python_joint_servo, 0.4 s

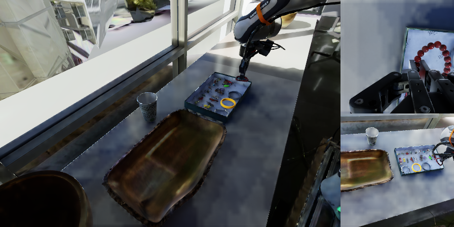R joints -19 25 -11 -108 4 133 -46, 542 -315 68, -3 -2 -100, -22 97 -1, 11. Camera 203 568 574, 54 -53 -66, -72 -69 -4
arm.servo_j([-0.338, 0.432, -0.195, -1.893, 0.071, 2.320, -0.798])
arm.gripper.move(0.011)

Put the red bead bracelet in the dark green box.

arm.servo_j([-0.332, 0.392, -0.199, -1.971, 0.107, 2.376, -0.744])
arm.gripper.move(0.000)
